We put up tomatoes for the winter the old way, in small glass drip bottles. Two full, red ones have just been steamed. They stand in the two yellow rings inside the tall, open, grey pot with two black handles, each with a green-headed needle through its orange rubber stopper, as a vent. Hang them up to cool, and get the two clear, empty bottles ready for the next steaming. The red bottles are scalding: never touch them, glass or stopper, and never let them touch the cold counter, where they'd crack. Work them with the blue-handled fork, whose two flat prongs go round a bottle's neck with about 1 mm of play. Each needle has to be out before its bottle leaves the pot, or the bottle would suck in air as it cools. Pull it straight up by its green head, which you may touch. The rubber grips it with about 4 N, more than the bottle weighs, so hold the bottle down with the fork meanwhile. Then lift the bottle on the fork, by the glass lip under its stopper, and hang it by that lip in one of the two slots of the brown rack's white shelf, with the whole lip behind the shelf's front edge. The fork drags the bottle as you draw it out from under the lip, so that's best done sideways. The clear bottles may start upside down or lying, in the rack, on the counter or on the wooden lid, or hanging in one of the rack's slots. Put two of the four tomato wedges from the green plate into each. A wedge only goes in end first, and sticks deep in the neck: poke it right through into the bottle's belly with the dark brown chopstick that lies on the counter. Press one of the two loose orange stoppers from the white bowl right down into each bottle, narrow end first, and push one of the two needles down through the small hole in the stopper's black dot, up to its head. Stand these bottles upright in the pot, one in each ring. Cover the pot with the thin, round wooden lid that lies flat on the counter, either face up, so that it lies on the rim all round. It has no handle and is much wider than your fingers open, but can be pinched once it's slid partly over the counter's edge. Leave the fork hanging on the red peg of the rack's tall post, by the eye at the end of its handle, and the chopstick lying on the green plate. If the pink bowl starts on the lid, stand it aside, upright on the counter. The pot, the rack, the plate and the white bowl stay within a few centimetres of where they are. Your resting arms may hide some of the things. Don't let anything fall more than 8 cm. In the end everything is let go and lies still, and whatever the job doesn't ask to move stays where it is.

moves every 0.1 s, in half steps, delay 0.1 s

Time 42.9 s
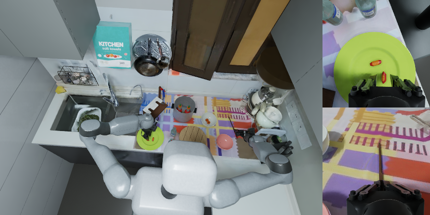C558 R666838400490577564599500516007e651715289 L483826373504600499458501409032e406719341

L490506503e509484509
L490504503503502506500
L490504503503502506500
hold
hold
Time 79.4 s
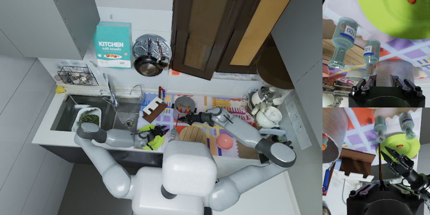C558 R534773388428564527466501406007e644697300 L518814391564554555430511571032e401722336

R496526498 L454530469483468506500
R500512498 L455524463483468506500
L457520457483470508500
L456522455481470510500
L458520457481472512500
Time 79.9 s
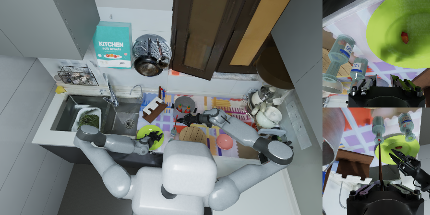C558 R533776388428564526466501406007e643698302 L504821383540568561411513544032e400725335

L460518456481474512500
L481508472489486507500
L483508478491488507500
L473512477487484512500
L479510474487486510500
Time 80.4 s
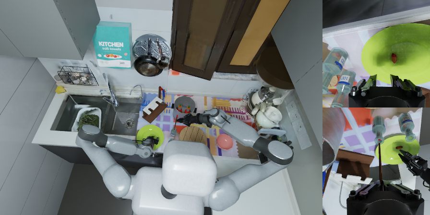C558 R533776388428564526466501406007e643698302 L495826375522579557404508526032e401726336

L488504485493492505500
L488506487495494505500
L486508488495494507500
L490506487495494507500
L493504489495494505500
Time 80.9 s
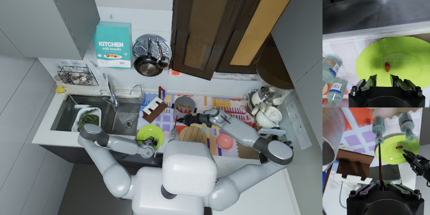C558 R533776388428564526466501406007e643698302 L492827372513584553402503519032e403727338

L495502493496496502500
L493502495496496502500
L493502493
L493502495498498502500
L491504493497496504500
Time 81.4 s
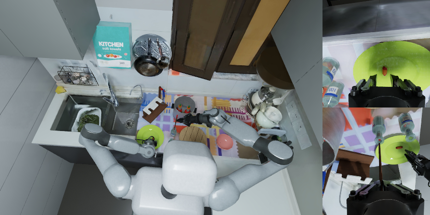C558 R533776388428564526466501406007e643698302 L490828370510585551401502516032e404727338

L495502495
hold
hold
hold
R498510500 L501518510
R496520500 L502536518
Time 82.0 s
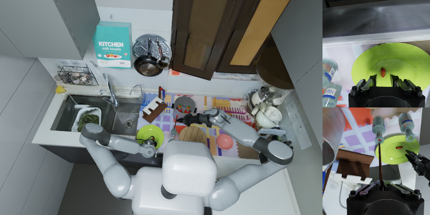C558 R533776388428564527466501406007e643698303 L490829370508586550401501515032e405728339

R498530498 L501542522
R502532500 L499540522500502500500
R504534502 L500530516
R504534502 L497520510
R504536498 L500510504500500500473
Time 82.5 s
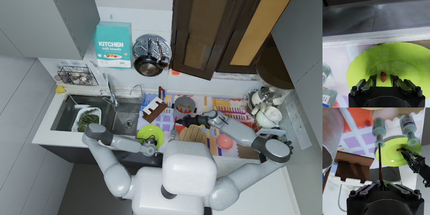C558 R532783388428564526467501406007e642700305 L490837375509586550401501516033e407730340

R504534500 L498504502500500500473
R504534500 L500502500500500500483
R504536502 L500502498500500500494
R504500500 L500502498500500500494
R504464500 L500502498500500500494
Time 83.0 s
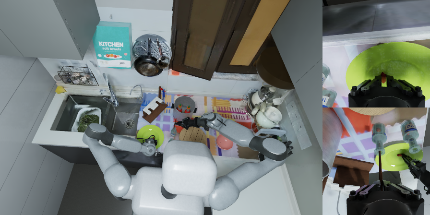C558 R533790388428564526467500406007e642701306 L490838375509586550401501515012e408731341

R500440502
R500438504
R504438503
R508438503
R530452496
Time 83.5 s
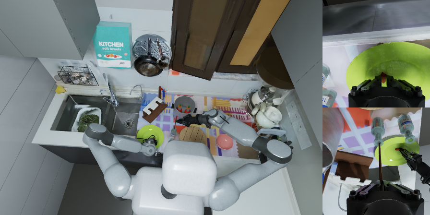C558 R533776388428565526467500406007e643697302 L490838375509586550401501515012e408731341

R553468492
R566486492
R558492495
R548494496
R530496498
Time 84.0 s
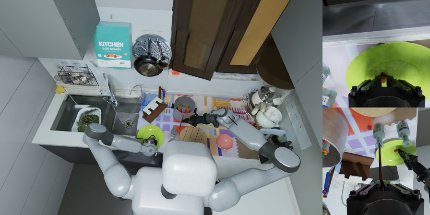C558 R545771385428564526467501406007e647698293 L490838375509586550401501515012e408731341

R526498499
R526498497
R526498499
R522498499
R518498500
